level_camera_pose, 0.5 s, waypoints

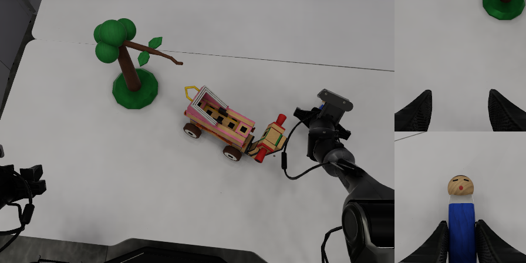R 341 809 348, 33 70 63, 88 1 -48, 22. L -338 612 144, 1 82 58, 100 0 -2, 49. Camera 870, 0 94 35, 100 0 0
R585702337533570563588501452022 L415653286501582558600500498049

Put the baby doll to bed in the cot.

R587661333511552585598508483012
